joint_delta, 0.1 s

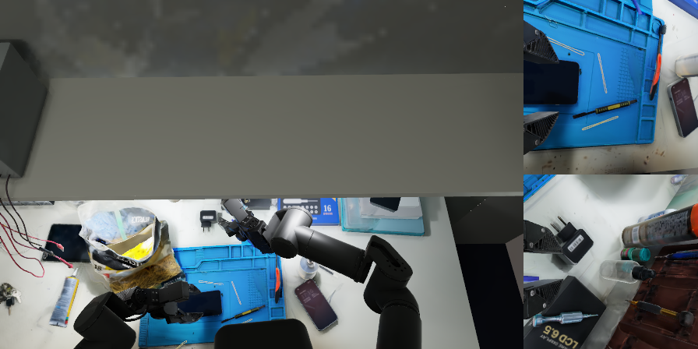R joints -58 -20 76 -87 -74 40 -26, 529 106 83, 50 48 -72, 70 -72 1, 33. L joints 31 59 2 -141 3 38 -55, 253 185 89, 10 -57 -82, -98 -17 0, 58. Camera 60 -8 1296, 45 0 -89, -1 -100 -1

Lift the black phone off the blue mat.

R504470526445525503545517 L520510535520506466483520
